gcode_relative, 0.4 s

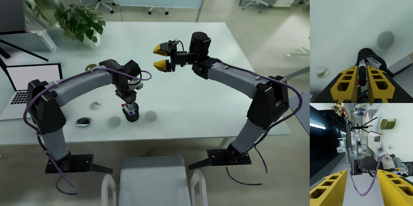R 375 -28 333, 8 100 -6, -4 -5 -100, 59. L 287 109 127, 5 -10 -99, -65 -76 4, 15. Camera -84 6 728, 50 -4 -86, -4 -100 3

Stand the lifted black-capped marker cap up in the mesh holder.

T1 G91 G1 X0.0 Y0.0 Z0.0 A0.0 B0.0 C0.0 S60.5
T2 G91 G1 X-1.7 Y1.5 Z-0.2 A-0.7 B0.6 C-0.4 S26.9
